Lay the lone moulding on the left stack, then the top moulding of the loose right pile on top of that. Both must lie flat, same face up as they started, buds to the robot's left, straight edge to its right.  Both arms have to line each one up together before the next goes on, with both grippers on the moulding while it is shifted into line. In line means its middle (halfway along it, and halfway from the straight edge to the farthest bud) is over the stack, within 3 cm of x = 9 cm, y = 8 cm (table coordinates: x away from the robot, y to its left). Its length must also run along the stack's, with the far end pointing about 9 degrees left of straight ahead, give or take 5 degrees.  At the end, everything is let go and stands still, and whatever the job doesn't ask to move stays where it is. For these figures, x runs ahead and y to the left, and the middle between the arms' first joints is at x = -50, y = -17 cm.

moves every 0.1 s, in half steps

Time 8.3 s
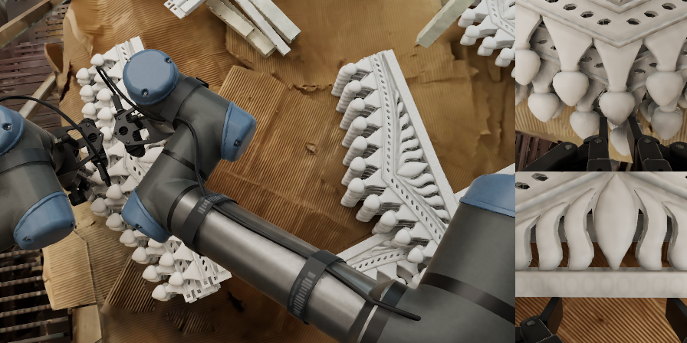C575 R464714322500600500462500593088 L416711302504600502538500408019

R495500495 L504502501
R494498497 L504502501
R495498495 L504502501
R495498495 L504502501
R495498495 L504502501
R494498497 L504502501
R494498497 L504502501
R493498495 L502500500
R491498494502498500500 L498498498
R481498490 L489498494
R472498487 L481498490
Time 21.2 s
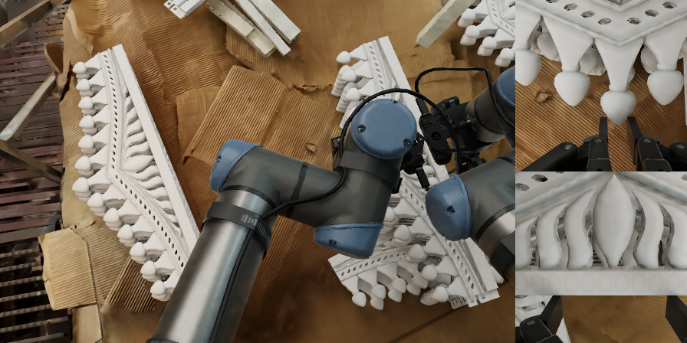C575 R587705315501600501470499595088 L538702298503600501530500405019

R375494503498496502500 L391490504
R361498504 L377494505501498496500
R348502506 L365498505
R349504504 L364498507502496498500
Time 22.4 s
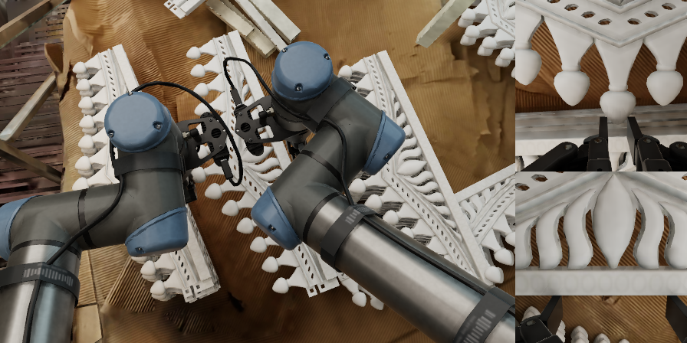C575 R512704319500600500465500594088 L464701300504600501535500406019

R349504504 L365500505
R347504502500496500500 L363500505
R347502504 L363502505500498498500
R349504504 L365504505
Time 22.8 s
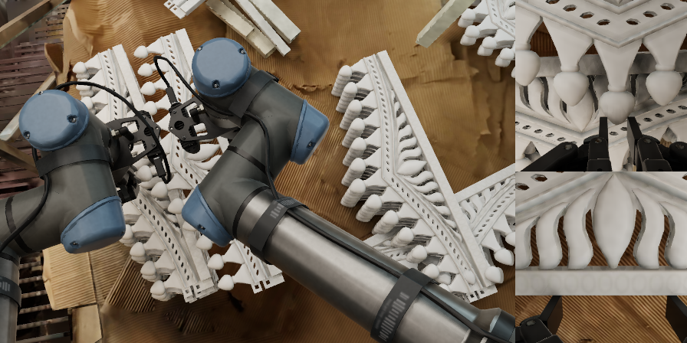C575 R486704321501600501464500593088 L438701301504600501537500407019

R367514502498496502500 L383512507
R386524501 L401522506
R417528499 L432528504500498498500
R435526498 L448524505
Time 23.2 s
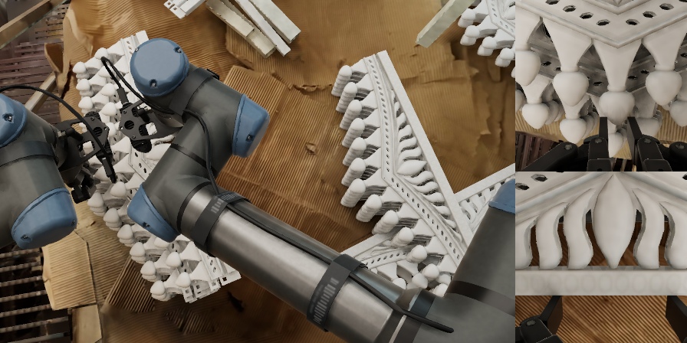C575 R467707322500600500463500593088 L420703302504600501538500407019

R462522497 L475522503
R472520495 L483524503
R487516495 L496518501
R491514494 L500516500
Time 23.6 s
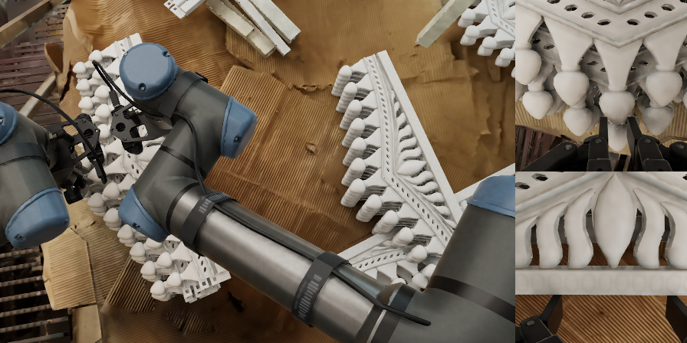C575 R464710322500600500463500593088 L416706302504600502538500407019

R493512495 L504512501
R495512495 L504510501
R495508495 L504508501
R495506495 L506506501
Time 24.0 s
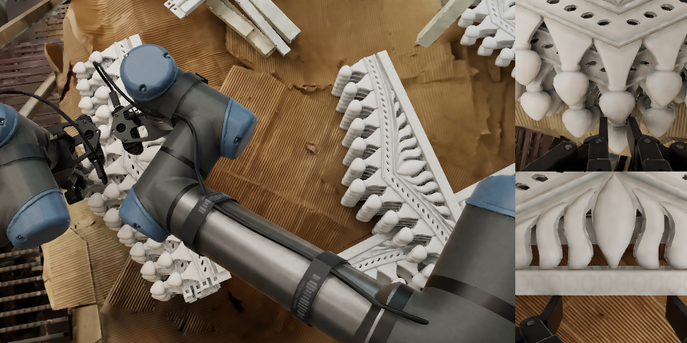C575 R464711322500600500463500593088 L416707302504600502538500407019

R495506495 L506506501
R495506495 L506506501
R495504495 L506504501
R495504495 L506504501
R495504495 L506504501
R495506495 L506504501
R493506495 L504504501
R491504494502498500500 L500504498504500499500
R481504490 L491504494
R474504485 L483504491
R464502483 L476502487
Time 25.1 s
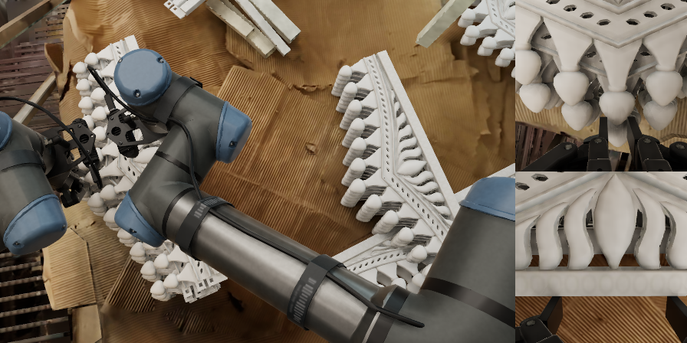C575 R461711321500600501462499593088 L414708301504600503538501408019

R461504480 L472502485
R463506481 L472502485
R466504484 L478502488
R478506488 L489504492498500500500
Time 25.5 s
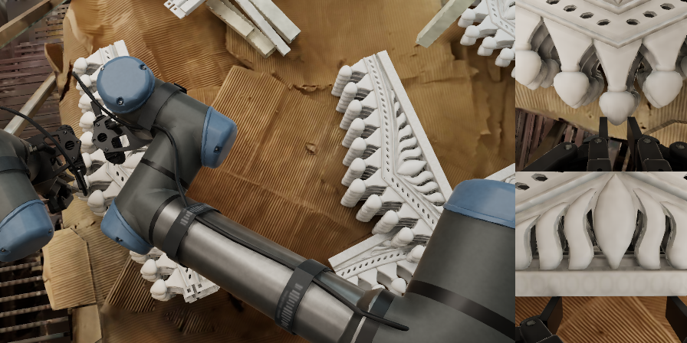C575 R456711319500600501462499593088 L408708298504600503538502408019

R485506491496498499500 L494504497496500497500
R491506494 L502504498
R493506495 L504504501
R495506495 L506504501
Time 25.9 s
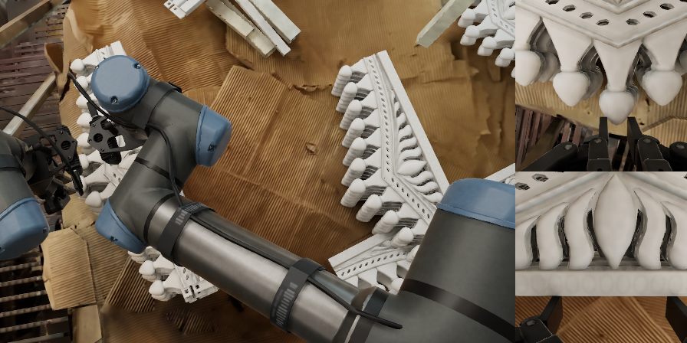C575 R455711318501600500462500592088 L407708298504600502538500408019

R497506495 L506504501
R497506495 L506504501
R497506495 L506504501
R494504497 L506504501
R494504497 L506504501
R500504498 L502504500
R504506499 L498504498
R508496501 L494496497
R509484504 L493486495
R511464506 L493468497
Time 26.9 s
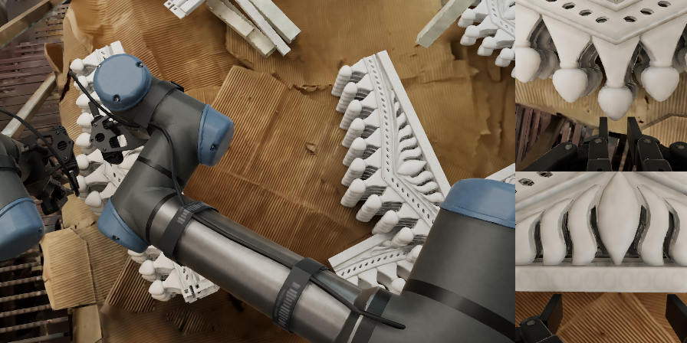C575 R456710318501600500461501592088 L407706297505600502538500408019

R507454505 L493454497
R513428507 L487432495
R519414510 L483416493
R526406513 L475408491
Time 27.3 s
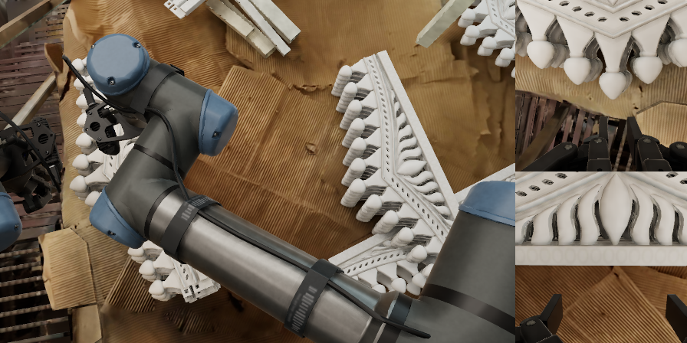C575 R458697319501600500461501592088 L404694296505600502538500408019

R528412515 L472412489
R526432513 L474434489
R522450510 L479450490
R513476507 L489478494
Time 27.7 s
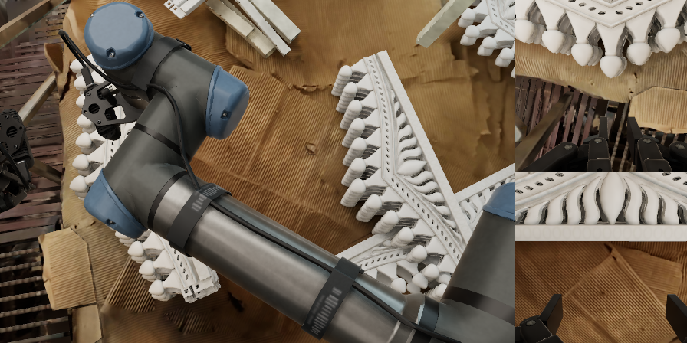C575 R462686321501600500461501592088 L400682294505600502538500408019

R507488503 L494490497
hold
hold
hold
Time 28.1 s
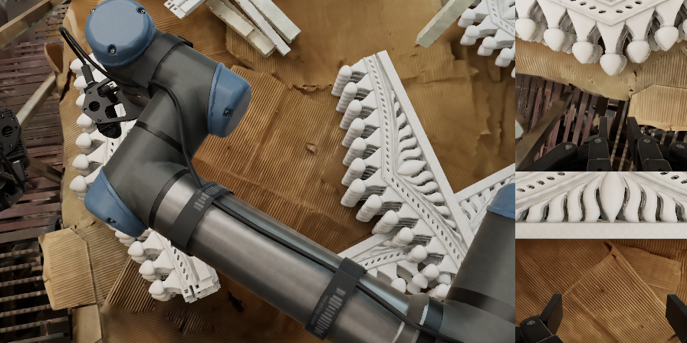C575 R462685321500600500461500592088 L400681294505600502538500408019

hold
hold
hold
hold
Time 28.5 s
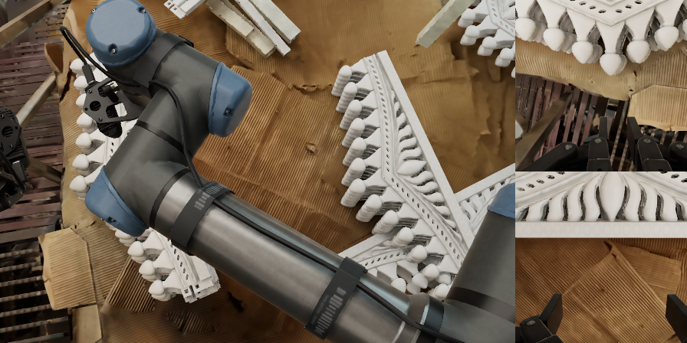C575 R463685321501600500461501592088 L400682294505600502538500408019

hold
hold
hold
hold
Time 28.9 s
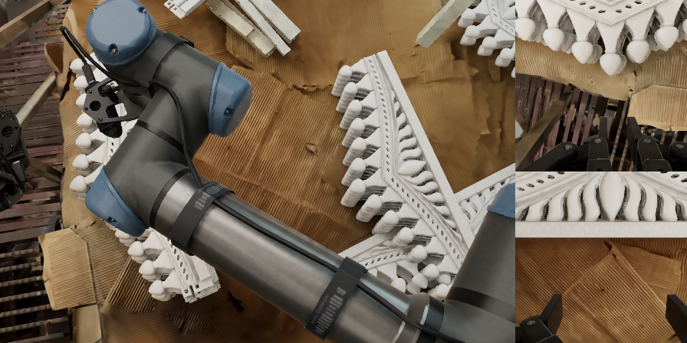C575 R463685321501600500461501592088 L400682294505600502538500408019

hold
hold
hold
hold
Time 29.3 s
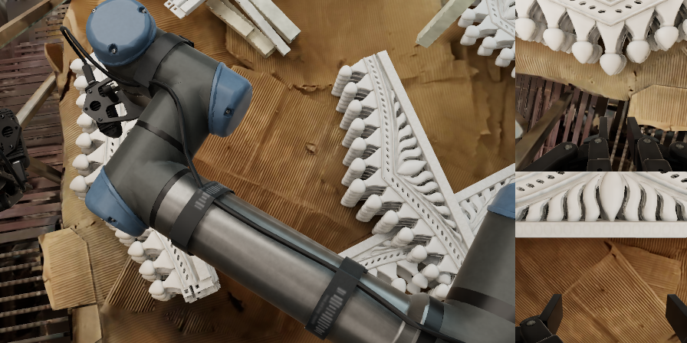C575 R463685321500600500461501592088 L400682294505600502538500408019

done
